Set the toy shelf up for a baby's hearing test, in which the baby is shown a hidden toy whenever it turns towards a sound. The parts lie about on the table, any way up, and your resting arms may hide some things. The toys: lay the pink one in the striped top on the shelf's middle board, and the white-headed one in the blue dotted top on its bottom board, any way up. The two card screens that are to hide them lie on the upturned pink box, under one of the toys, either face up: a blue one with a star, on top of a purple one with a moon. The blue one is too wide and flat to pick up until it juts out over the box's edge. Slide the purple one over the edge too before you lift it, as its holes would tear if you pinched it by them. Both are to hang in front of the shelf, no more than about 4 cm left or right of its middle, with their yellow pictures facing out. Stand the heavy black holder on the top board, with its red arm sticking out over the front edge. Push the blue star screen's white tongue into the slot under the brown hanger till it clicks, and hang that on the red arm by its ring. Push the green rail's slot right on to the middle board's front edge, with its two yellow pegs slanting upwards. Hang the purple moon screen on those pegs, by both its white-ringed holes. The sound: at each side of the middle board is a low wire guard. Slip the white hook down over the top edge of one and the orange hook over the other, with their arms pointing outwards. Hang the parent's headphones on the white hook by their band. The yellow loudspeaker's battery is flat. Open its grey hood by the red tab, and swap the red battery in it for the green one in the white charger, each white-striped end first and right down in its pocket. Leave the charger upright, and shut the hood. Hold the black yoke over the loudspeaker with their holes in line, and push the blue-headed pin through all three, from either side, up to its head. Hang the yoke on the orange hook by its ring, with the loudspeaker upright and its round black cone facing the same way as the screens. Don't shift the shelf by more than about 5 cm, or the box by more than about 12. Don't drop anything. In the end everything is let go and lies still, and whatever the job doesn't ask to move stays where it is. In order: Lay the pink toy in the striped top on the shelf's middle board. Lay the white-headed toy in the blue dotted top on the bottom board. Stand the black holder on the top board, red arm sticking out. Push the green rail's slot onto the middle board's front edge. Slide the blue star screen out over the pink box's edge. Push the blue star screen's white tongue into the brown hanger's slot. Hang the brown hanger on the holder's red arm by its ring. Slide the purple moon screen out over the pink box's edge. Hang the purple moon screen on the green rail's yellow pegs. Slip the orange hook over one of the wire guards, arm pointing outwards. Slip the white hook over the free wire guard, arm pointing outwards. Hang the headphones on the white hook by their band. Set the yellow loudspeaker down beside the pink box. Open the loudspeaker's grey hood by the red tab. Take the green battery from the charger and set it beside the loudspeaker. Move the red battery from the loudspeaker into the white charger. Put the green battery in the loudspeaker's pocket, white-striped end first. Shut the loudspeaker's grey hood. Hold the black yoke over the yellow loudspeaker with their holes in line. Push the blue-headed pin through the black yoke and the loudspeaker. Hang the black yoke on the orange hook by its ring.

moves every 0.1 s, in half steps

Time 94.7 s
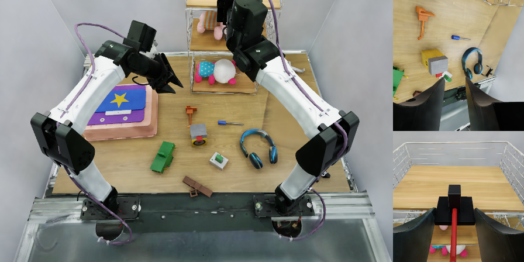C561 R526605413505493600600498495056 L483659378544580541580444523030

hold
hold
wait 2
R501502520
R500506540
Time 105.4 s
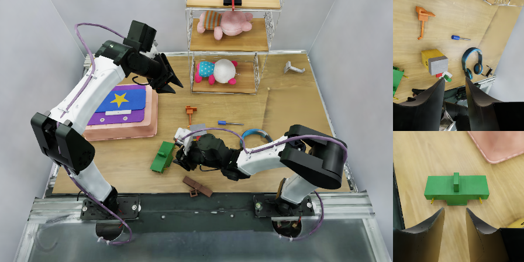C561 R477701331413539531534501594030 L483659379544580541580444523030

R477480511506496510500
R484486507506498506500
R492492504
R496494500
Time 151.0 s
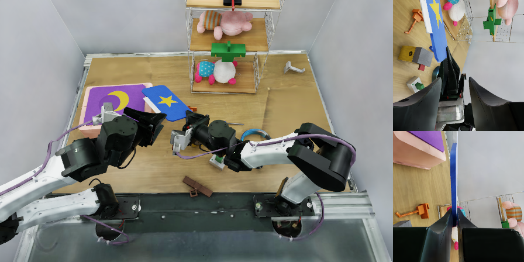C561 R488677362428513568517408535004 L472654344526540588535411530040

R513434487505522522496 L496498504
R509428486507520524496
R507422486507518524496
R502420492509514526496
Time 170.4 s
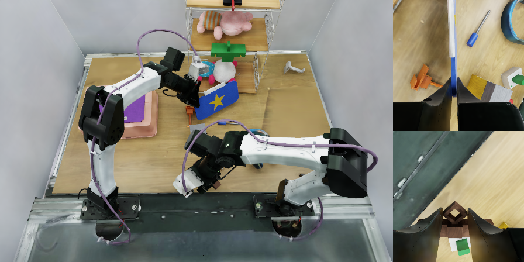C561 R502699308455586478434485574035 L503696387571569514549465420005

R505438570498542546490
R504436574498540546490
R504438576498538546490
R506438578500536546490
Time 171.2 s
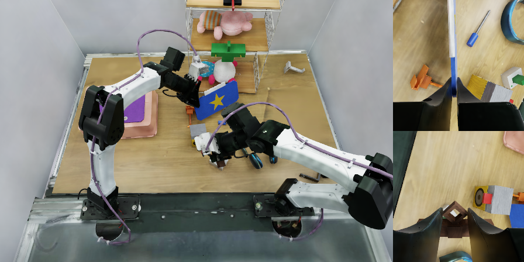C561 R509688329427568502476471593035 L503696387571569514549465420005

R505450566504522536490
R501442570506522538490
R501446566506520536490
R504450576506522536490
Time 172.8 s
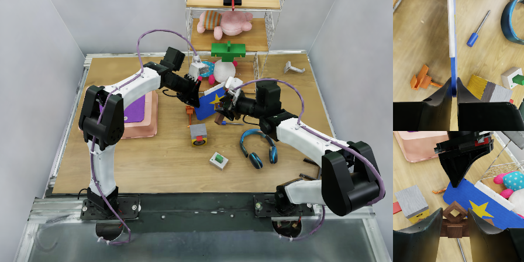C561 R516677371417530547542478588035 L503696387571569514549465420005

R505440596516534535490
R508442590519532531490
R505444596518536533490
R501438600520540537490
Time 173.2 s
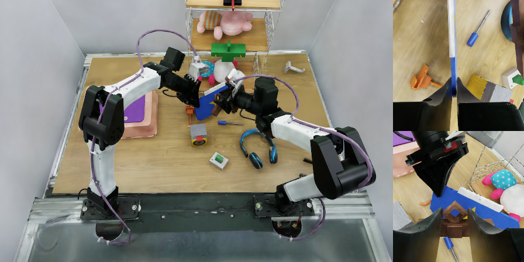C561 R516677382422522558556484581035 L503696387571569514549465420005

R500436586521534531490
R496438584521534531490
R492426578523532531490
R486420577527530531490
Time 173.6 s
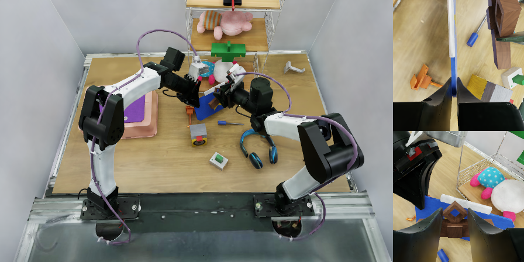C561 R516678390429517569568490572035 L503696387571569514549465420005

R489426566525524527490
R491430558523524525490
R491430552523522523490
R488430549523520523490
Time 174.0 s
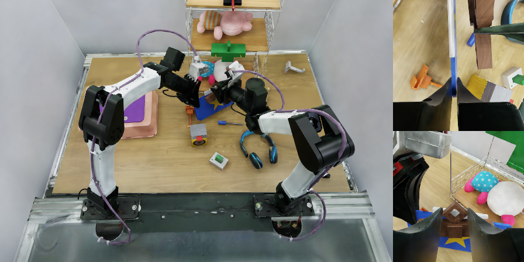C561 R514678396436511576576495565035 L503696387571569514549465420005

R490434546523518521490
R492438544521518519490
R492436542521516519490
R490436542521516519490
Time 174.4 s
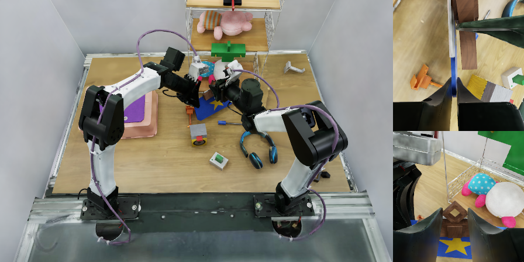C561 R513679399441508580580498559035 L503696387571569514550465420005

R490436538521514517490
R492436532521510515490
R495432528521508513490 L502496494
R495430526523506513490 L504494492
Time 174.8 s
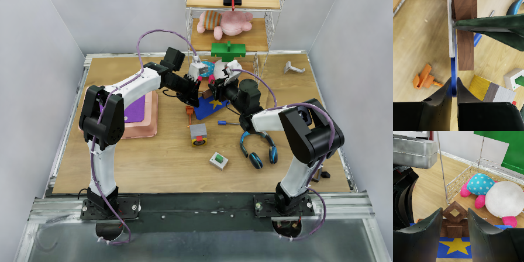C561 R513679401443507582582500557035 L502697388570570515551466421005

R495432524523504511490 L504494492
R495434524523504511490 L504494492
R495438520522504509490 L504494492
R495450514518502507490 L504496490
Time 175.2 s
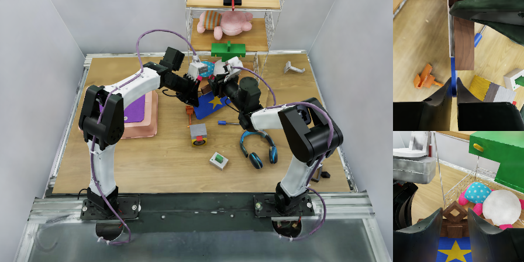C561 R512673404445500583583499555035 L502696387571569515550465421005

R498466506512502505490 L506496490
R500492500
R502510496 L492502504
R500516496494498498490 L490502508502496504496
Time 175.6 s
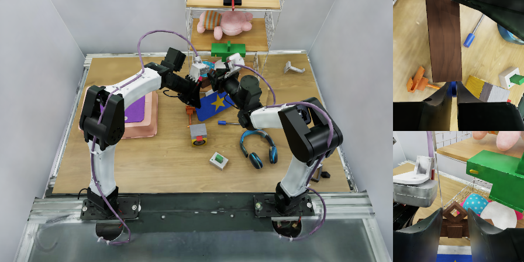C561 R512669405446493584584498554035 L504696386573568512547463420005

R500518496494498498490 L492502508502496504496
R500518496494498498490 L492500508
R500516496494498498490 L494500508
R502516496 L494500508
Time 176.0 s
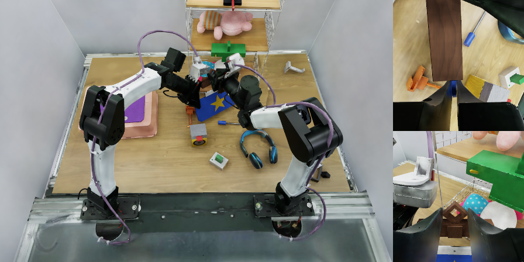C561 R512669405446493584584498554035 L503696385572568512548463420005

R502516496 L496498506
R502516496 L498498504
R502514496 L500498504
R502510496 L502496502
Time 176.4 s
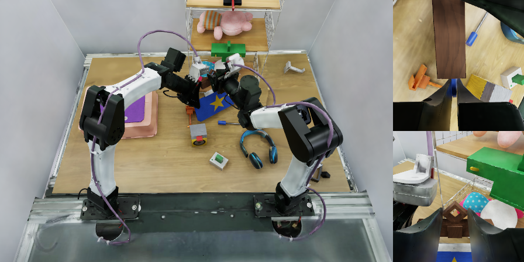C561 R512670404445495584584498555035 L503697386571569513549465420005

R500508496 L502496502
R500506496 L502496502
L502496502
L502496502
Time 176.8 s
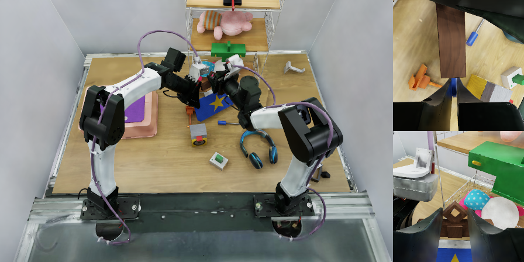C561 R512671404445497583583499555035 L503697386571569513549465420005

R500496500 L502496500
R500494500 L502496502
R500494500 L502496502
R500496500 L502496502
R500496500 L502496502
R500496500 L502496500
R500496500 L502496502
R502508500 L502502502
R502516498 L500508502
R502524498500502498490 L502512502
R500524498 L502514502
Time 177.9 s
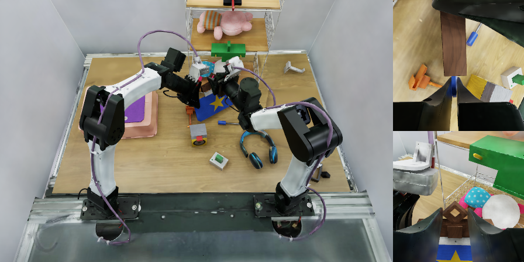C561 R512673403445498583583499555035 L503697386571569513549465420005

R500522502 L502516502
R502520504 L502522502
R502518506 L502528500
R502518506506504500490 L500536500
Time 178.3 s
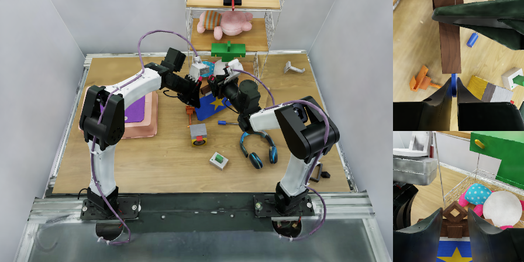C561 R512676403445498583583499555035 L503696386571569514549465420005

R502516506506504500490 L500536500
R502512506506502500490 L500532500
R502504504 L502528500
R502504504 L502526500
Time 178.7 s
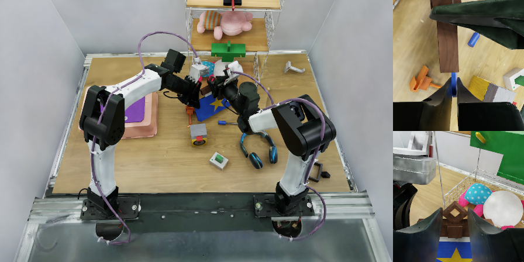C561 R512677403445497583583499555035 L503698386571569514549466420005

R502504504 L502526498
R502506504 L502526498
R502506502 L500524498
R504502502 L500520498
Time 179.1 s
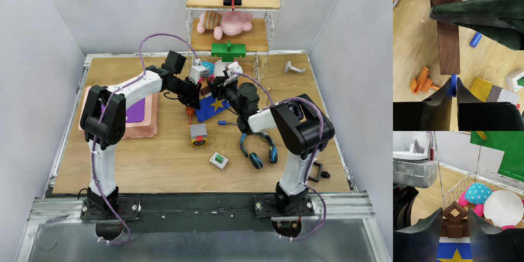C561 R512678403445497583583499555035 L503700387571569514549466420005

L500512496
R502496502
L502496498
L500496498
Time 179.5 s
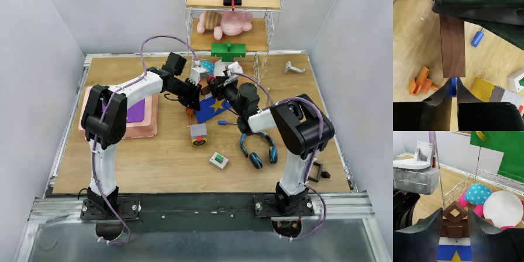C561 R512678403445496583583498555035 L503702386571569514549465420005

L500496498
L500496498
L500496498
L500496498
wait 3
R502504500500502502490
R502506500
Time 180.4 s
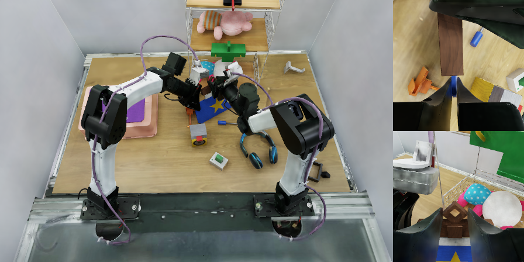C561 R512678404445496584584498555035 L503701386571569513549465420005

R504510498
R504510498502504502490
R504510496
R504510496
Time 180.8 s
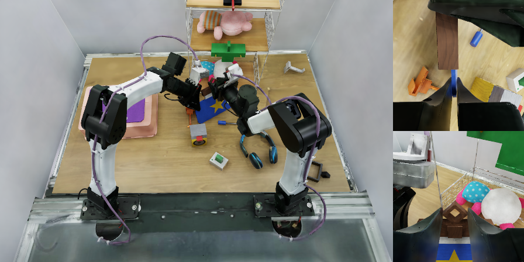C561 R513680404447496585585498553035 L503701386571569513549465420005

R502510492
R500508492
R502510492
R504514494
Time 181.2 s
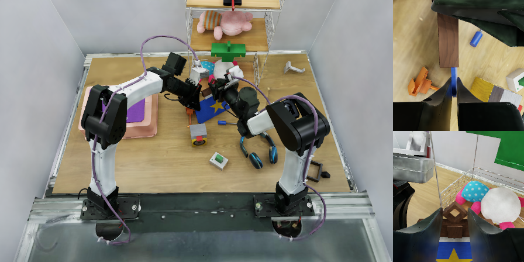C561 R513681403447494585585498553035 L503701386571569513549465420005

R504514494
R504516494
R500516494
R500516494
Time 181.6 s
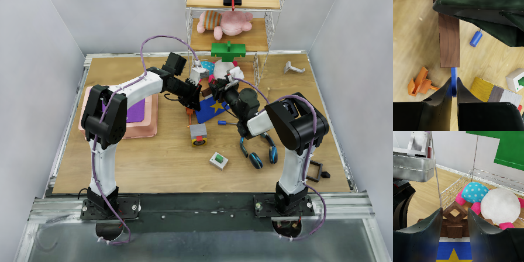C561 R513681403447492585585497553035 L503701386571569513549465420005

R500516494
R500516496
R500516496
R498514496
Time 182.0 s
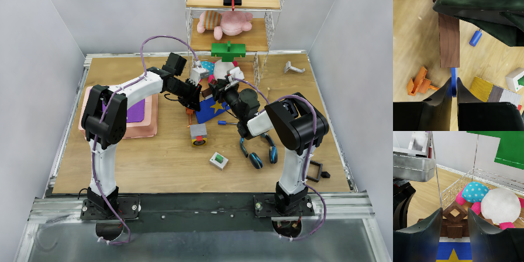C561 R513681403447492584585497553035 L503702386571569513549464420005

R498514496 L500498502
R500514498 L500496504
R500512498 L500496504
R502510500 L500496504
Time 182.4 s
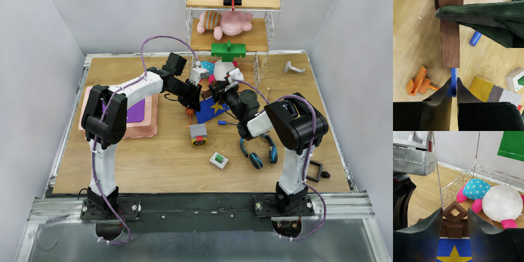C561 R513682402447494584584498553035 L503702386571569513549464420005

R498500502 L500496504
L500496504
L500496504
R502504502 L500496504
R502510500496500500490 L500498504
R502516498 L500498504
R500520496492500500490 L500496504
R502526496492500498490 L500498504
R504530494490502498490 L500498504
R504532494490502498490 L500496504
R504532494490502498490 L500498504
R504530494490502498490 L500498504
R504528496490502498490 L500496504
R504522496492502500490
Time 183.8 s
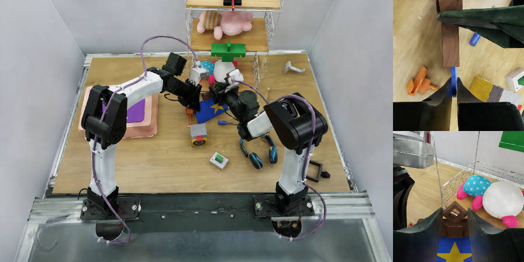C561 R514684402447496585585499553035 L503702386571569513549464420005

R504518498494502500490 L500498502
R504516498
R504516498
R502516498
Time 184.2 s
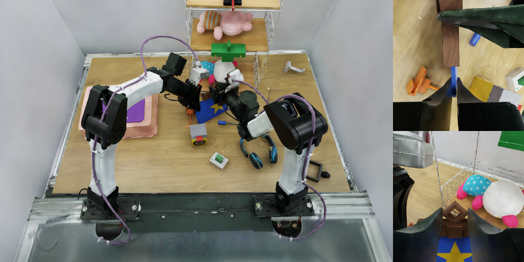C561 R514684402447496585585500553035 L503702386571569513549464420005

R502516498
R502516498
R504516498
R502514498
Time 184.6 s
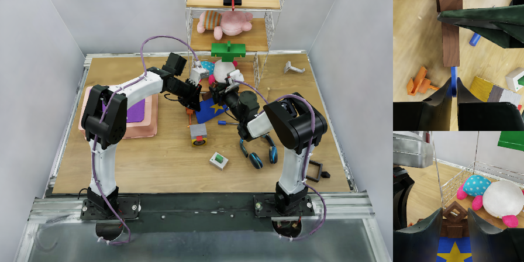C561 R514684402447495585585500553035 L503702386571569513549464420005

R502514498494500498490
R500514498494500498490
R502514498
R500514498
R502512498
R500512498
R500512498
R500512498
R502512498
R502512498
R502510498
R500512498
R500512498
R500512498 L500498502502498500522
R500512498 L500498502502498500522
R500510498 L500498502502498500520
L500508496
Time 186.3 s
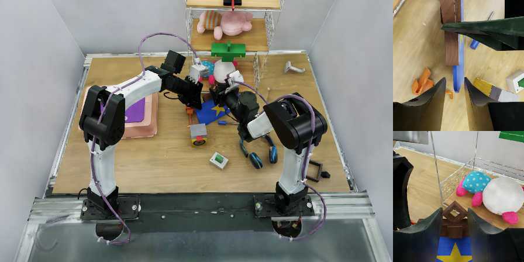C561 R514686401447498585585499553035 L504698388572567516549467419026

L498520490494500504500
L499524488492500504500
L499524488492500504500
L499524488492500504500
L499524488492500504500
L498522490492502504500
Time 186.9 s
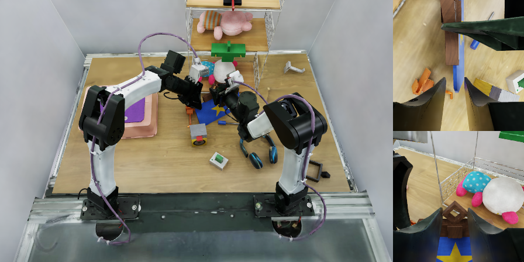C561 R514686401447498585585499553035 L503699387572568516549467419026

L498520490494502504500
L500518492494502504500
L500512492
L500506494
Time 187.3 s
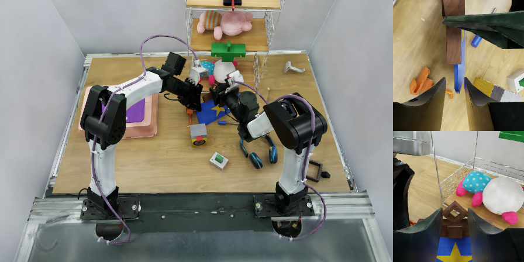C561 R514686401448498585585499552035 L503701387571569514550465420026

hold
L502496500
L502494502
L502494504
L502494504
L502494504
L504494504
L502494504
L502494504
L486476499504500496500
L468456494506500494500
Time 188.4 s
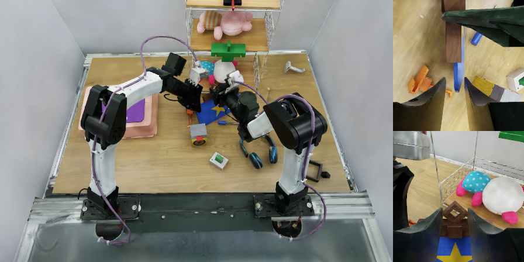C561 R514686401448498585585499552035 L503702386570570513550465421026

L453452486506500496500
L437450477504500496500
L424442466506500494500
L420442460506502492500
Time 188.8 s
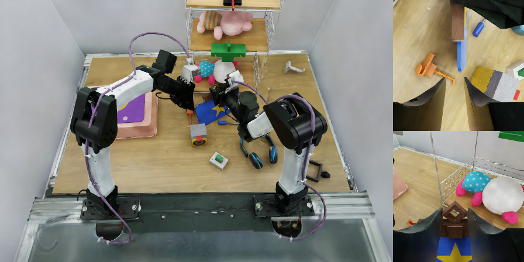C561 R514686401448498585585499552035 L494696385570569516551467421026

L434452461504502494500
L459432474513500485500
L483418481523500477500
L493432482521500479500
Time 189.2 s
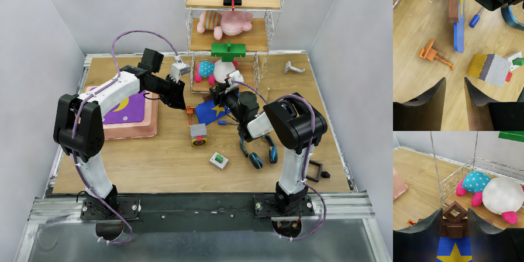C561 R514686401448498585585499552035 L488690382572566519551468420026

R496464500504498502490 L498412496529498471500
R494432500508498504490 L502398508536494466500
R494404498506500502490 L500388508538492462500
R496378498508502504490 L502376508542490460500
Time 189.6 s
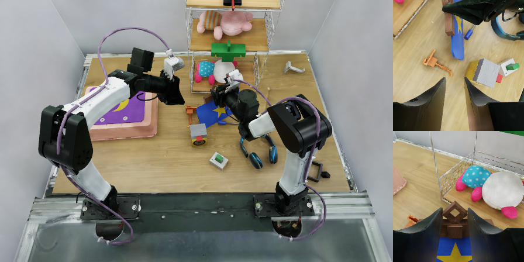C561 R515687401448504585585500552035 L488679381578555529549474417026

R502338496512514507490 L504364510544490456500
R496332502521512511490 L504400508534494466500
R488336509531506516490 L502436508521496477500
R483348519537502520490 L500468508511498487500
